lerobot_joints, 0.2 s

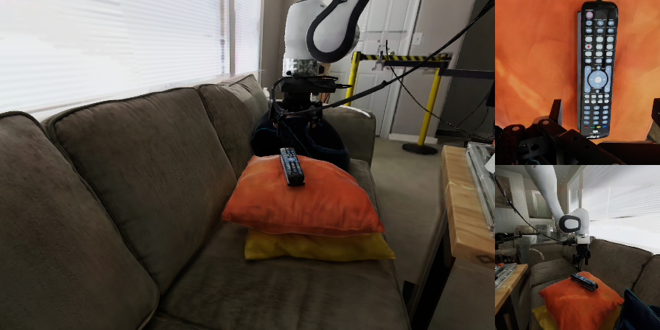R joints 21 24 -12 -131 4 155 63, 530 68 315, 2 -5 -100, 82 57 -1, 88. Camera 224 797 549, 50 -77 -39, -84 -55 2
{"j1.pos": 20.9, "j2.pos": 24.0, "j3.pos": -12.0, "j4.pos": -130.8, "j5.pos": 3.7, "j6.pos": 155.3, "j7.pos": 62.9, "grip.pos": 100}

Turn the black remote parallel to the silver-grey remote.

{"done": true}
